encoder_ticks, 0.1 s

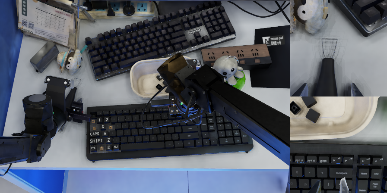R joints 36 110 86 -49 11 32, 358 -74 75, 29 1 -96, 6 -100 1, 21. L joints -6 104 35 33 6 6, 413 238 10, 76 -19 -62, -25 -97 0, 47. Camera 4 4 878, 43 3 -90, 0 -100 -3
2463,3299,3024,1486,2168,2408,21,1974,3227,2451,2420,2113,2116,47

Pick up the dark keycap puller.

2463,3299,3024,1486,2168,2408,21,1974,3227,2453,2417,2113,2116,42
